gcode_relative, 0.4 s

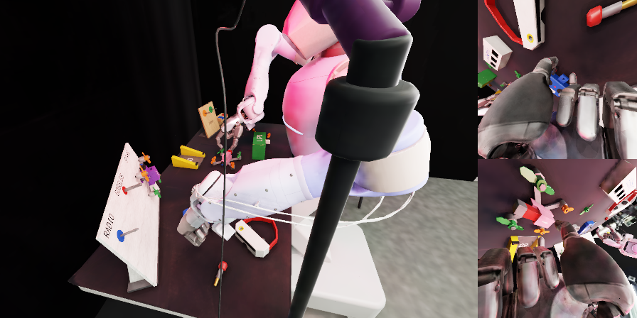R 421 -44 83, 6 35 -93, -98 19 1, 42, tips -55 -63 201, -51 -114 201, -28 -74 101, -8 -76 93, 11 -84 84. L 377 438 63, -27 -9 -96, 94 20 -28, 41, tips -51 70 197, -49 121 196, -28 79 96, -7 80 91, 13 87 82. Camera 236 816 597, 12 -82 -55, -99 -15 0

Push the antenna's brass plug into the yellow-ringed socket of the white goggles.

T1 G91 G1 X0.0 Y-1.7 Z5.5 A0.0 B0.0 C0.0 S44.3
T2 G91 G1 X-10.6 Y9.6 Z-4.2 A6.3 B-2.8 C-5.4 S39.9
